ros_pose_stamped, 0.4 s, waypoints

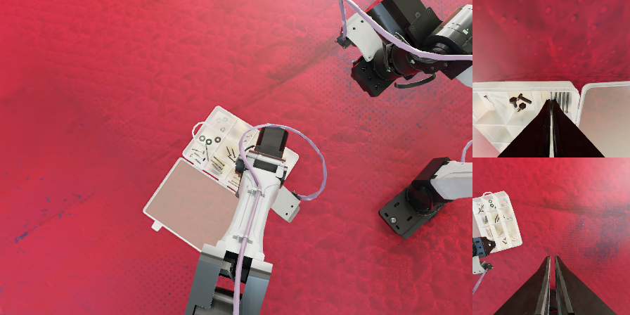R 271 -288 245, 38 -1 -93, 7 -100 4, 7. L 240 -35 20, 2 -7 -100, -27 96 -8, 2. Camera 125 126 923, 23 -18 -96, -62 -79 0
right_pose: {position: {x: 0.2709, y: -0.2876, z: 0.2453}, orientation: {x: 0.981, y: 0.041, z: 0.191, w: 0.015}}
right_gripper: {position: 0.0067}
left_pose: {position: {x: 0.2401, y: -0.0351, z: 0.0200}, orientation: {x: -0.135, y: 0.990, z: -0.038, w: 0.007}}
left_gripper: {position: 0.0019}

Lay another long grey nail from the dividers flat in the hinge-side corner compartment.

right_gripper: {position: 0.0056}
left_pose: {position: {x: 0.2399, y: -0.0353, z: 0.0197}, orientation: {x: -0.134, y: 0.990, z: -0.036, w: 0.005}}
left_gripper: {position: 0.0145}
